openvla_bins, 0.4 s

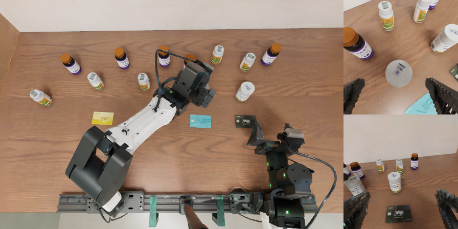R 318 36 633, 9 -89 45, 99 11 2, 94. L 100 -104 733, 43 -30 85, 80 56 -20, 85. Camera 788, -2 -33 -94

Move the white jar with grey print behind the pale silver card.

128 128 128 128 128 128 255 130 128 133 128 128 128 228
